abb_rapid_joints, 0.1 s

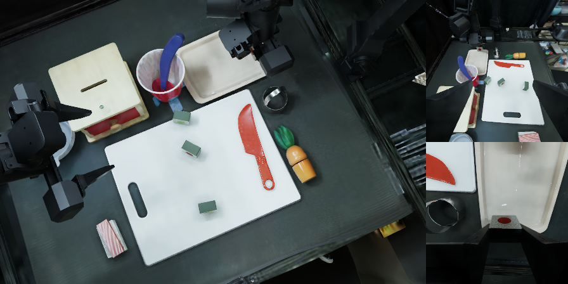R joints -33 85 57 -63 0 -30, 115 -254 78, -2 -3 -100, 100 0 -2, 34. L joints 1 69 77 -46 0 0, -4 106 313, -1 -79 -61, -100 1 0, 86. Camera -195 7 870, 20 -10 -98, -44 -90 0
T_ROB_R: MoveAbsJ [-32.9,85.4,56.6,-63.2,-0.4,-29.7], vmax, fine, tool0;
T_ROB_R: g_MoveTo 34.3;
T_ROB_L: MoveAbsJ [1.3,69.2,77.2,-45.5,-0.3,0.1], vmax, fine, tool0;
T_ROB_L: g_MoveTo 86.0;

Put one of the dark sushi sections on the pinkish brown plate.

T_ROB_R: MoveAbsJ [-33.0,86.3,53.8,-59.6,-0.4,-29.5], vmax, fine, tool0;
T_ROB_R: g_MoveTo 27.5;
